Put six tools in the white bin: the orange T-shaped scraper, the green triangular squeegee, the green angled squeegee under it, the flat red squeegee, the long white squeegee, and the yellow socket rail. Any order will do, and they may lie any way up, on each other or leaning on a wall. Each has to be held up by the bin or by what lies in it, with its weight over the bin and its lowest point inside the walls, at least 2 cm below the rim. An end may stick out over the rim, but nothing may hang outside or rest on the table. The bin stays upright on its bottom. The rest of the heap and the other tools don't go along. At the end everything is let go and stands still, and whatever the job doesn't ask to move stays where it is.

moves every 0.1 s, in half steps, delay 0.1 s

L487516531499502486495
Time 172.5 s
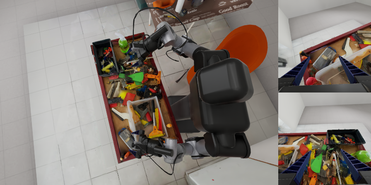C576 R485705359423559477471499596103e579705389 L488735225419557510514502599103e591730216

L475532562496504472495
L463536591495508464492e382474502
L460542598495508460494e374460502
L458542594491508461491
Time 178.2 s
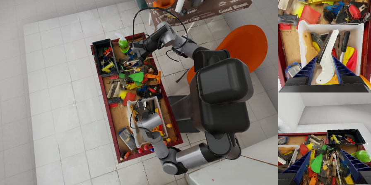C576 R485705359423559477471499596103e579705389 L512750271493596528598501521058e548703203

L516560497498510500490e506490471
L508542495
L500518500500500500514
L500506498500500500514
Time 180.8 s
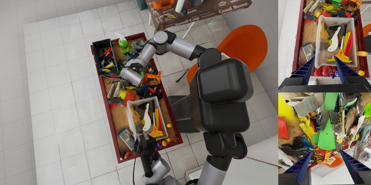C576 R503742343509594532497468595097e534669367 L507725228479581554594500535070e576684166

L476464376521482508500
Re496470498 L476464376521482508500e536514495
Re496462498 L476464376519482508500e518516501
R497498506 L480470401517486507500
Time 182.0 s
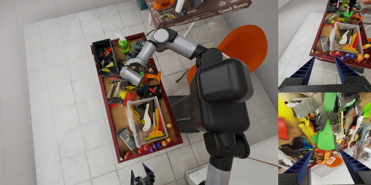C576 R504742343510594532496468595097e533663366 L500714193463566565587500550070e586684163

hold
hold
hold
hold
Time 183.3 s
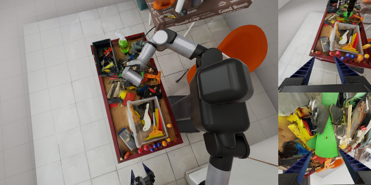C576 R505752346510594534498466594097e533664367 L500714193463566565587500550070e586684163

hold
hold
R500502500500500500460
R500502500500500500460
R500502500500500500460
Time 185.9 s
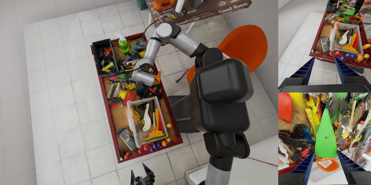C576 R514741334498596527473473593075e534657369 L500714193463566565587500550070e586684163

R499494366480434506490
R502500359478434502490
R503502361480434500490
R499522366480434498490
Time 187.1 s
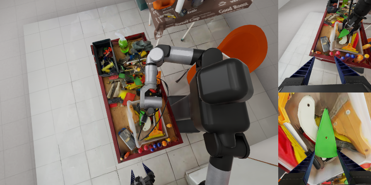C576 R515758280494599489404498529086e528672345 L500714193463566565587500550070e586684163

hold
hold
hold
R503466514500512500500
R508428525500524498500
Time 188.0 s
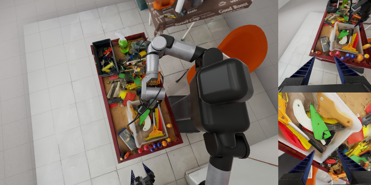C576 R519741296493600493425500566075e532663361 L500714193463566565587500550070e586684163

R540496617500560494488e553506612
R540500615498560494492
R540504617498562494489
R538506617498562494492
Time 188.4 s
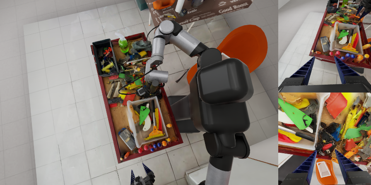C576 R527741324495600495468503595059e547659385 L500714193463566565587500550070e586684163

R540508617498562494489
R538510617498562496492
R532510594498550496492e597468554
R526508572498538496495e575474534
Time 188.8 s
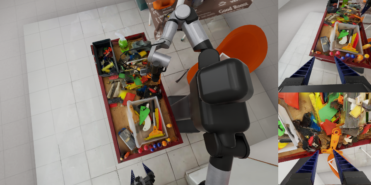C576 R533742344496600496504505600049e563653398 L500714193463566565587500550070e586684163

R513502535498520498500
R505500510
hold
hold
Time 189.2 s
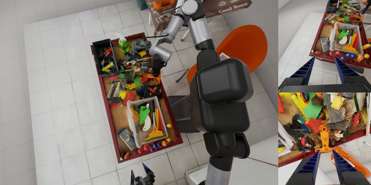C576 R535743349496600495513505599046e570652401 L500714193463566565587500550070e586684163

hold
R500522496500498504500
R498546494503498508500
R504548498
R504536498
R500530500
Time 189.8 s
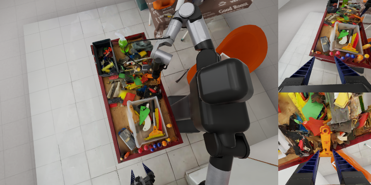C576 R534751348492600496511505599046e568655401 L500714193463566565587500550070e586684163

R500528500
R500516502
R500506502
hold
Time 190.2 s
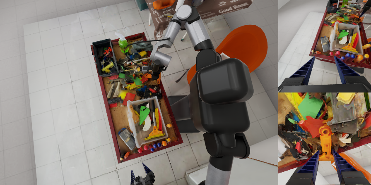C576 R534754348493600496511505599046e567657401 L500714193463566565587500550070e586684163

hold
R500502502500500500460
R500502502500500500460
R500500502500500500468
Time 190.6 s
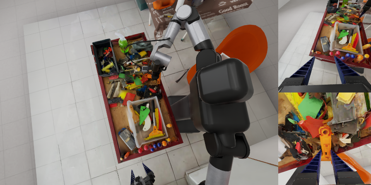C576 R534754348493600497512504599029e567657401 L500714193463566565587500550070e586684163

R498500498500500500471
R500500500500500500471
R500500500500500500471
R497482488
R494464476
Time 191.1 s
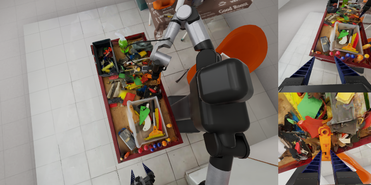C576 R534752347493600497512504599029e565658400 L500714193463566565587500550070e586684163

R487464463500500500490
R487478459
R490490475
R496496494
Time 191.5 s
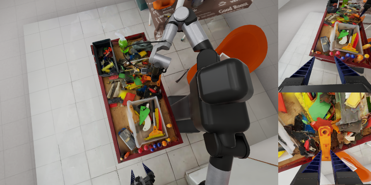C576 R532749340494600496512505599029e561659398 L500714193463566565587500550070e586684163

hold
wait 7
R489490461500508496490
R480480423499512492490
R467474392497512490490
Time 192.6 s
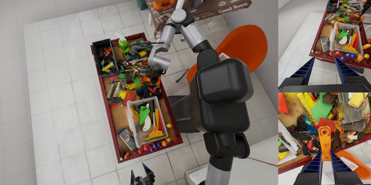C576 R531747333497600497517504598029e554662392 L500714193463566565587500550070e586684163

R464474385499516488490
R460478377499518490490
R460484377499516490490e427534390
R464494379497516488490e441530386
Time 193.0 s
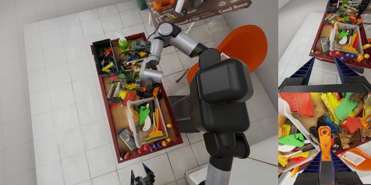C576 R524742308505600497529502596029e537668372 L500714193463566565587500550070e586684163

R464496377497518486490
R464506381497518488490
R464516381497518488490
R478552422499518488490
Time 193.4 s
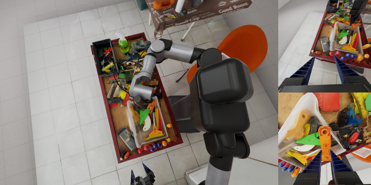C576 R517743283513599492541501591029e530674351 L500714193463566565587500550070e586684163

R487580459497516490490
R495574492500508494490
R502552500
R502526500500500500514
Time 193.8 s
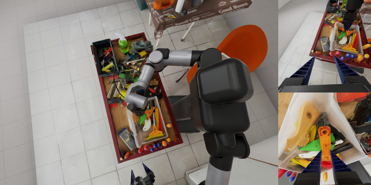C576 R515756278517598490547501588029e529679342 L500714193463566565587500550070e586684163

R504514502500500498514
R500506500500500500512
R502504500
R502504500
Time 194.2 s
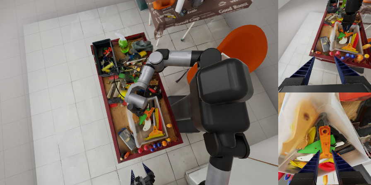C576 R515757278517598490548501588042e530680342 L500714193463566565587500550070e586684163

R502504500
hold
hold
hold
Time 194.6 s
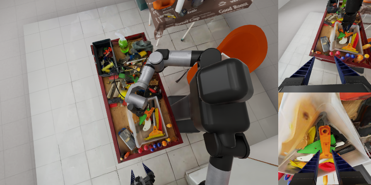C576 R515757278517598490548501588042e529679343 L500714193463566565587500550070e586684163

hold
R493470517502492502500
R485440533502484502500
R467426557500470506500
R460430580503460510500
R458454596503458510500
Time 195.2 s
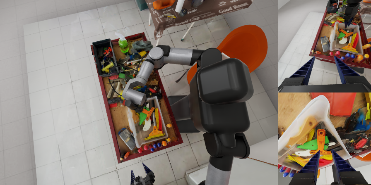C576 R510745290515599496528500596042e529674348 L500714193463566565587500550070e586684163

R456474600501456510500
R456502604501458510500
R456520604501458510500
R458536602501458508496
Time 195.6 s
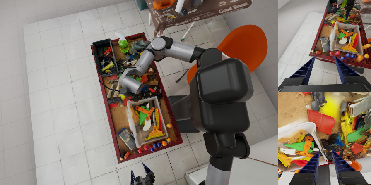C576 R500744311508600500494501600042e531670359 L500714193463566565587500550070e586684163

R460542602501460508500e520500551
R469538581500470506500e517500541
R477528562500478506500
R489514531500488504500
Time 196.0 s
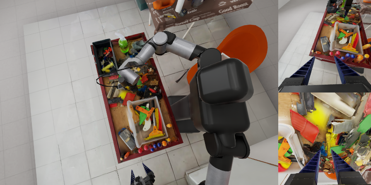C576 R493752328502600501469500595039e534670367 L500714193463566565587500550070e586684163

R499504512
hold
hold
hold
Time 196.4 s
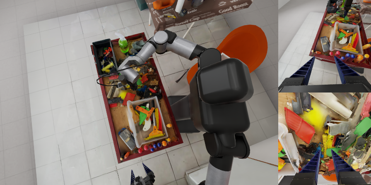C576 R493752329502600501468499595039e535671368 L500714193463566565587500550070e586684163

R500522500498500500500
R500544500
R504546502
R502534500
R500528500
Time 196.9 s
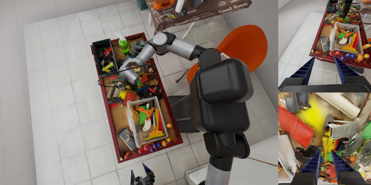C576 R493760329502600500468500595039e535674368 L500714193463566565587500550070e586684163

R502530502
R502518502
R502506502
hold
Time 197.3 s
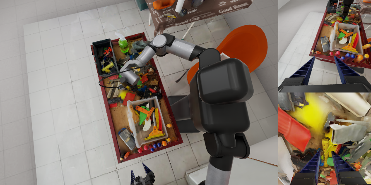C576 R493764329502600501468500595039e535676367 L500714193463566565587500550070e586684163

hold
R500500500500498500461
R498500500500498500461
R500500500500500500476
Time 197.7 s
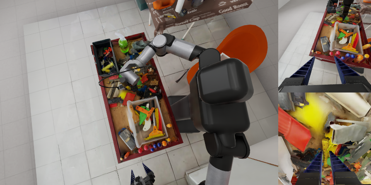C576 R493764329502600501468500595020e535676367 L500714193463566565587500550070e586684163

R500500500500500500481
R500500500500500500481
R500500500500500500481
R503488482
R503478464
R508458445
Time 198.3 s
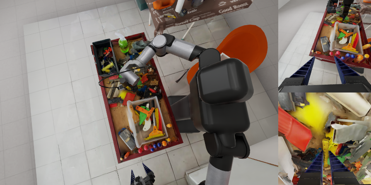C576 R494762326502600501468500595020e534675366 L500714193463566565587500550070e586684163

R511446443
R512446445496494500490
R512456453496490500490
R508474473498494500490
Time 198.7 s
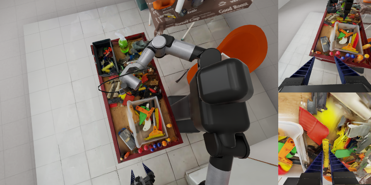C576 R496753316502600500465501594019e532672362 L500714193463566565587500550070e586684163

R503490488
hold
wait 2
R509478467498498498490
R519458436496494498490
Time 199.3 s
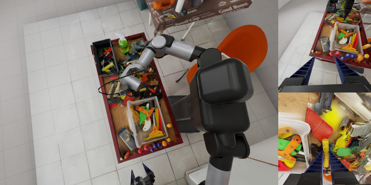C576 R498751313503600499465502594019e531671359 L500714193463566565587500550070e586684163

R523452408494490500490
R530456397494490500490
R533470387494490500490
R533482385494490498490
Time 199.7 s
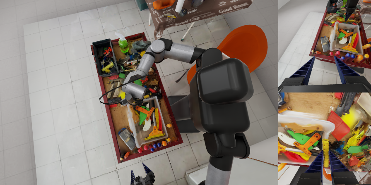C576 R505742289504600495457506590019e528669346 L500714193463566565587500550070e586684163

R535496385496490498490
R531504387496492498490
R529524391496492498490
R528540397496492500490
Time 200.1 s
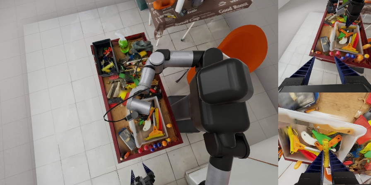C576 R512745265506599491452510587019e529671328 L500714193463566565587500550070e586684163

R525552414496492500490
R520556428496492498490
R509550461
R503542488
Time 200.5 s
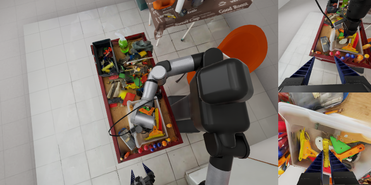C576 R516753252507599489448513584019e531675317 L500714193463566565587500550070e586684163

R496524502500502500514
R500510502500500500514
R498504502500500502512
hold
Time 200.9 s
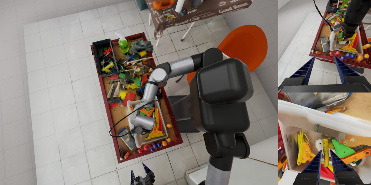C576 R516756252506599489448513585032e532676316 L500714193463566565587500550070e586684163

R498502502e498492500
R498502502e498492498
R496500502
hold
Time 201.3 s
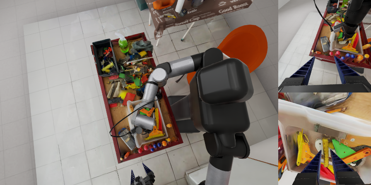C576 R516756252506599489448512585032e532676316 L500714193463566565587500550070e586684163

hold
hold
hold
hold
